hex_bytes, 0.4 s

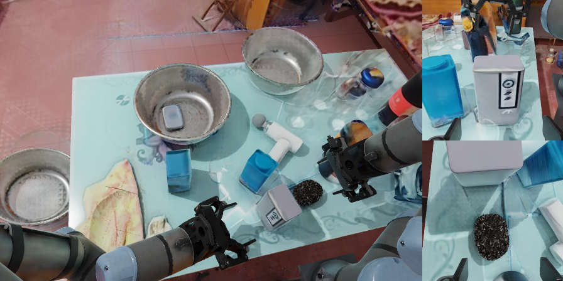R 352 602 255, -12 99 11, -35 -14 93, 79. L 138 631 146, 82 42 39, 43 0 -90, 88. Camera 751, 8 86 50, 100 -9 0

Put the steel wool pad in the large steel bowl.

8027FD8CD7FF7FA7FA1B6800800800800800800000
